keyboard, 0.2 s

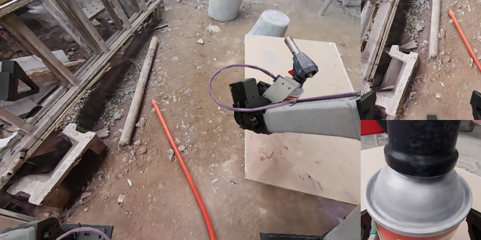R 326 435 337, 85 17 49, 51 -7 -86, 90. L -347 253 225, 0 88 47, 100 1 -3, 90. Camera 553, -1 86 51, 100 2 0

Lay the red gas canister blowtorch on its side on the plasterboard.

R> f1
